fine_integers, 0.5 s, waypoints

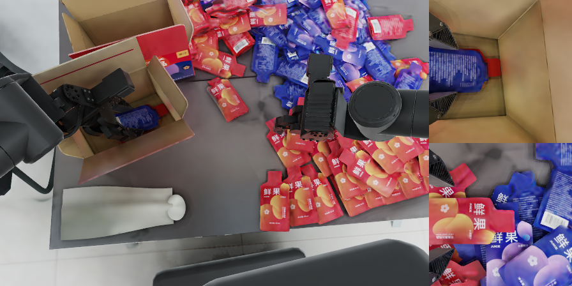R 405 -199 22, 15 -9 -98, -29 -96 4, 84. L 483 207 32, 18 -41 -90, -95 -32 -4, 62. Camera 150 49 833, 30 -4 -95, -13 -99 0
40495,-19913,2231,30365,-4380,2504,8406,48336,20670,3227,23083,-16776,5776,6170

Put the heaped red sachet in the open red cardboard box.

40486,-19933,2202,30364,-4381,2482,5327,48290,20737,3158,23095,-16763,5782,7840
